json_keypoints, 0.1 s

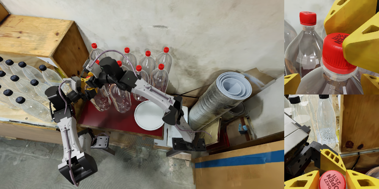R 256 272 354, 22 91 -34, 97 -24 -1, 30. L 257 281 295, 79 -61 -9, -60 -79 13, 72. Camera -145 -4 913, 49 0 -87, 2 -100 1
{"right": {"points": [229.7, 162.7, 394.4, 232.1, 278.4, 354.0, 280.3, 266.5, 353.5]}, "left": {"points": [162.5, 354.0, 306.2, 229.5, 244.5, 301.0, 284.5, 317.2, 289.2]}}

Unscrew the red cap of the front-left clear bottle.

{"right": {"points": [242.4, 162.9, 392.5, 236.4, 278.6, 353.8, 282.0, 271.8, 354.0]}, "left": {"points": [163.1, 353.8, 302.7, 233.1, 246.8, 296.4, 284.5, 318.5, 282.3]}}
